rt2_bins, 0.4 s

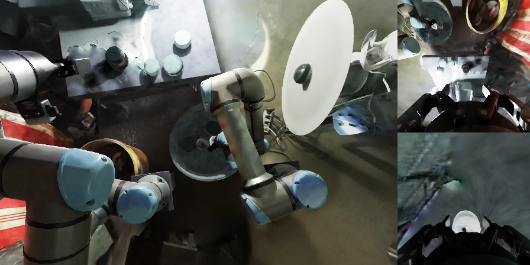R 209 -50 59, -2 10 -99, -56 82 9, 87. L 368 360 902, 49 3 -87, -5 100 0, 87. Camera 132 69 1369, 12 -1 -99, -8 -100 0

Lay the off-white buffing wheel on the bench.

0 130 129 127 128 128 128 0 128 128 128 128 128 128 0
